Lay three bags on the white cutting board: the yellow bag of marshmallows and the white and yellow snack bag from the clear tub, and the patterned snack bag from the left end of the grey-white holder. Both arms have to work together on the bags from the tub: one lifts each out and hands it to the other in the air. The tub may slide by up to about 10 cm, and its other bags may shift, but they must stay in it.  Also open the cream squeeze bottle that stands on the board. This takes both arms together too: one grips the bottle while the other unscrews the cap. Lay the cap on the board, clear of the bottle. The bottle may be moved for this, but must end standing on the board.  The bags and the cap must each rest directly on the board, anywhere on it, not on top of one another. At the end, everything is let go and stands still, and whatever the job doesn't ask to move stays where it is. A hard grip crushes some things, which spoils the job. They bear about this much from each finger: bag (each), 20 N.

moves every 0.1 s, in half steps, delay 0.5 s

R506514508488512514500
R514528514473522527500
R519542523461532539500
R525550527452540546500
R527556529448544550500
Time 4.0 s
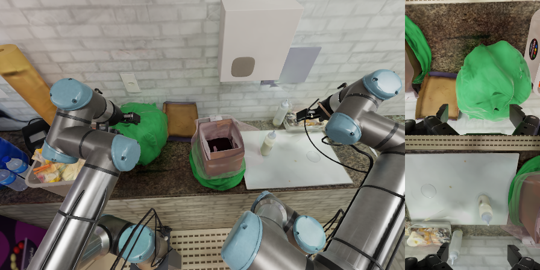C552 R605639379497589546400499497087 L421636374498587550400499498088

R527558531446546552500
R527558531446546554500
R527558531444546554500
R527556533444546554500
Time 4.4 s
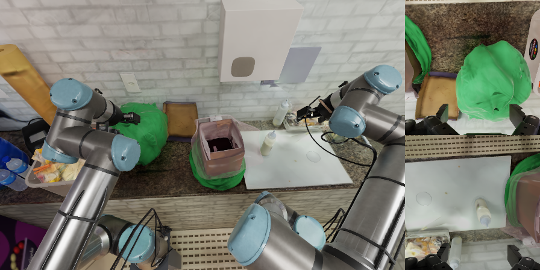C552 R606643381491593536401487507087 L421636374498587550400499498088

R527556533444546554500
R527556533444546554500
R527556533444546554500
R527556533446546554500
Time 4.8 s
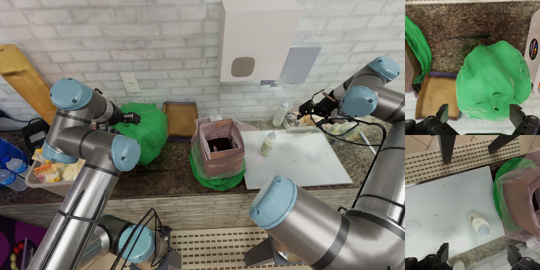C552 R609650385475595519409470530087 L421636374498587550400499498088

R527556533446546556500
R527558535446548556500
R527558535444548556500
R525562537444548554500
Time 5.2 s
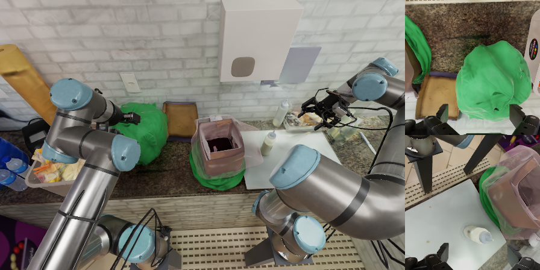C552 R612657389456590503425461554087 L421636374498587550400499498088

R525564537444546554500
R523568537444546554500
R521574537444546554500
R517584537444546556500
